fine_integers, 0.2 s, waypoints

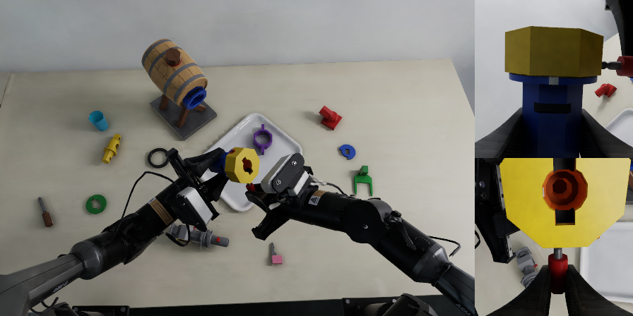R 228 -41 244, 42 70 -58, 77 -61 -18, 13. L 282 19 264, 65 -76 0, -47 -40 -78, 41. Camera 2 -4 857, 44 -1 -90, -3 -100 0
22762,-4149,24416,-22073,-9432,-9959,1348,28192,1895,26406,-13980,17004,-22026,4086

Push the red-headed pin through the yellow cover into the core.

23247,-4150,24326,-22149,-9527,-10055,0,28152,1807,26211,-13957,17095,-21951,2800
